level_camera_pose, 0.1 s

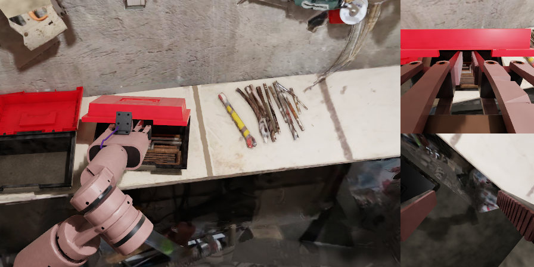R 452 759 384, 0 97 26, 72 -18 67, 81. L -131 746 459, 3 69 72, 100 0 -4, 14. Camera 905, 0 86 51, 100 0 0
R613690346500597526572482567081 L467687365503569572600500496014

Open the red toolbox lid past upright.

L467684367503569572600500496013
